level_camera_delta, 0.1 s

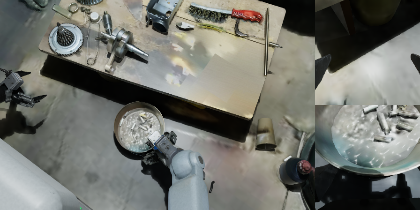R -18 1431 255, -36 85 39, 72 -1 69, 101. L -409 1281 434, 59 67 45, 61 0 -79, 101. Camera 1476, 0 96 27, 100 0 0

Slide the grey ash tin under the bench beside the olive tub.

R473499509500500501500 L500500500
